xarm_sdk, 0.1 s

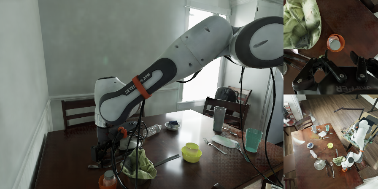R 633 213 168, 2 1 -100, -12 99 1, 68. Camera 184 570 580, 60 -77 -22, -79 -62 3
arm.set_servo_cartesian([632.6, 212.5, 168.5, 179.6, 1.2, -173.3])
arm.set_gripper_position(654)

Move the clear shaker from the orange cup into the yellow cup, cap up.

arm.set_servo_cartesian([630.5, 209.1, 159.0, 179.5, 1.2, -173.1])
arm.set_gripper_position(657)
